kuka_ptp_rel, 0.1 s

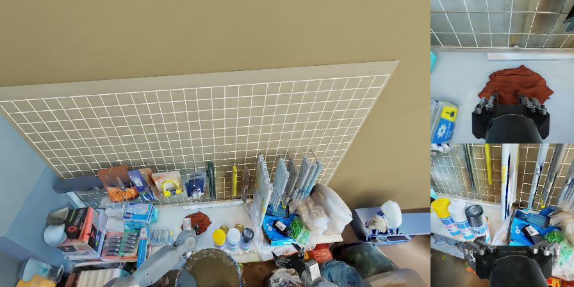R joints -110 77 72 137 17 -32 -39, 306 -323 198, 79 23 -56, 29 -96 1, 104. L joints 29 -57 29 -99 -85 25 -63, 531 115 20, 61 0 -80, 0 -100 0, 42. Camera -55 -17 1283, 70 -3 -71, -8 -100 -3

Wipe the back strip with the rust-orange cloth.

L: PTP_REL {A1 -0.90, A2 0.00, A3 -0.32, A4 1.21, A5 -0.68, A6 0.97, A7 0.64}
L: GRIP(0.0)
